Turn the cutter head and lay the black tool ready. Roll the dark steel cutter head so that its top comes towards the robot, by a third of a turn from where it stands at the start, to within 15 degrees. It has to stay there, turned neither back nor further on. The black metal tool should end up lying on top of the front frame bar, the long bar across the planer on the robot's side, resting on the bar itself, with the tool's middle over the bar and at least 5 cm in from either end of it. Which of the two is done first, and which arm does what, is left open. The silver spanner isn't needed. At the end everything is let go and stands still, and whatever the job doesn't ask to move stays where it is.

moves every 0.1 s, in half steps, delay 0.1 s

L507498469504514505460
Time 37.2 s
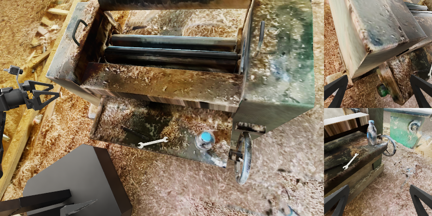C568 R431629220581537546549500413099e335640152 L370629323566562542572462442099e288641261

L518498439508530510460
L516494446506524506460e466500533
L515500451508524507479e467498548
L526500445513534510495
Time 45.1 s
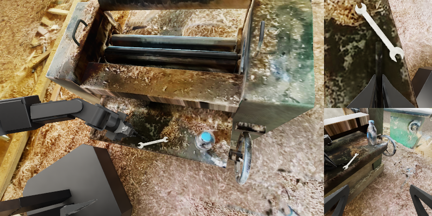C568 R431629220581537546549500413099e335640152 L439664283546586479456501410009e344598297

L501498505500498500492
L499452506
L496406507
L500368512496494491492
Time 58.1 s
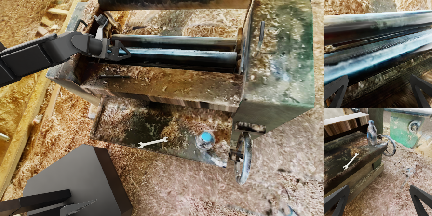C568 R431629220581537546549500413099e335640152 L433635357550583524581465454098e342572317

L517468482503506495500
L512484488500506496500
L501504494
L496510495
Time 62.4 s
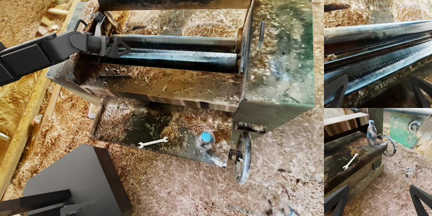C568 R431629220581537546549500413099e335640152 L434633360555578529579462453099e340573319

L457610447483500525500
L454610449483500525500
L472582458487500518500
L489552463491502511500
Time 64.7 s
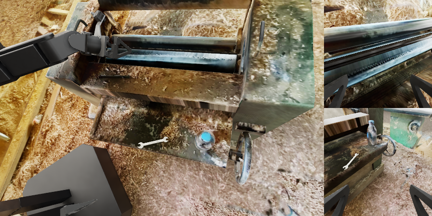C568 R431629220581537546549500413099e335640152 L437629358558576530577461450099e340572319

L491526550513490489500
L495538536513492489500
L497546501505498496500
L498548476
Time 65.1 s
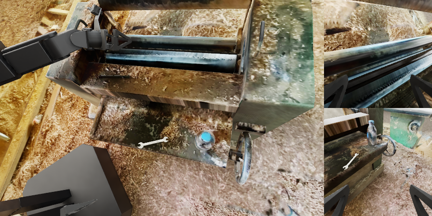C568 R431629220581537546549500413099e335640152 L436630368563566540576459449099e340573318

L502546457492504505500
L508544447490506506500
L509556433489508507500
L509570419486510508500
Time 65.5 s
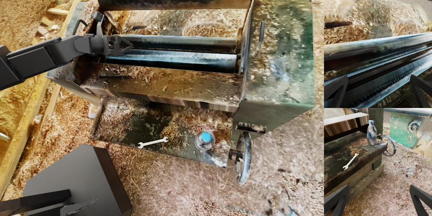C568 R431629220581537546549500413099e335640152 L436634367562567540576459450099e341575317

L504570416484510511500
L498574417482510515500
L494576417480512514500
L490578419479510515500
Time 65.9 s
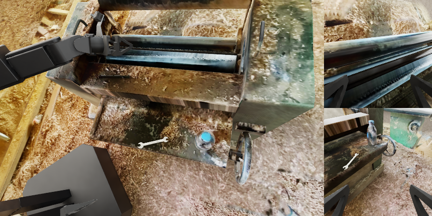C568 R431629220581537546549500413099e335640152 L436634366561569539577460451099e341575318

L486582422479510515500
L484584425481508517500
L480588428480508518500
L478590428477508519500
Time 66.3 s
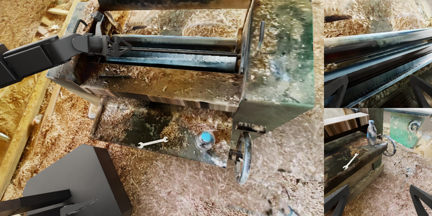C568 R431629220581537546549500413099e335640152 L435633364559572536578460451099e340574319

L477594430479506520500
L473596432479506520500
L471598436480504521500
L467598438479504523500
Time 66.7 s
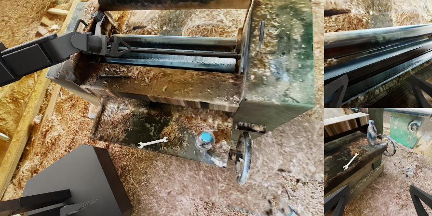C568 R431629220581537546549500413099e335640152 L434633362557576531578461452099e340573319

L465600442481504524500
L463602445481502524500
L460604446483500525500
L457606447483500525500
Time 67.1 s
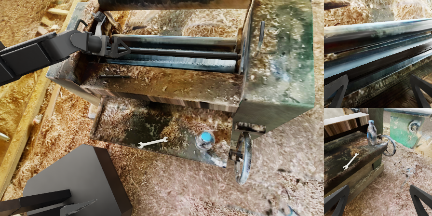C568 R431629220581537546549500413099e335640152 L434633360554579528580462453099e341572318

L475574457488502516500
L492544467492504509500
L506498478499504502500
L517456487503502495500
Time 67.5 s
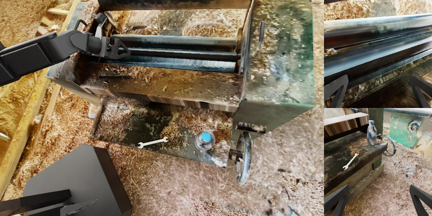C568 R431629220581537546549500413099e335640152 L433634358551582525581464454099e341572318

L519458488504504493500
L513472494503506495500
L502492501
L499498502
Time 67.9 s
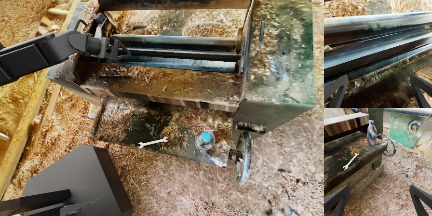C568 R431629220581537546549500413099e335640152 L435631355552582525580463453099e341572318

L500500500500500500500
L500500500
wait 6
L495460492
L490422485
L491396469503506495500
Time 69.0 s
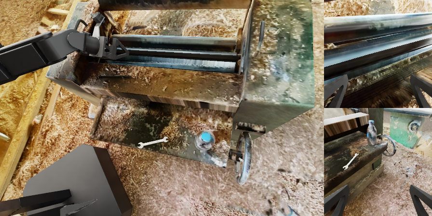C568 R431629220581537546549500413099e335640152 L432629355550583525582464455099e339571320

L488392453503506495500
L484398432504510493500
L479408422504510493500
L479436434503510495500
